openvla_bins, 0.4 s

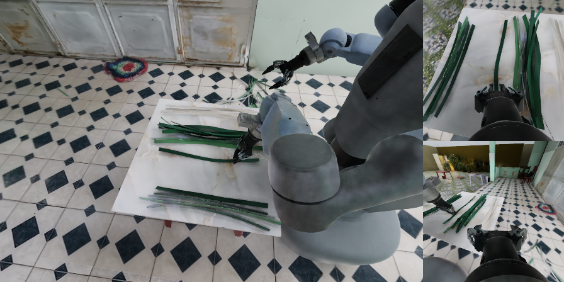R 245 -270 924, -81 43 39, -14 -80 58, 103. L 95 76 828, -34 59 74, -1 -78 62, 23. Camera 722, 0 -60 -80

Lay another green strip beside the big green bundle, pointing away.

128 128 128 128 128 128 255 128 120 111 128 128 128 59
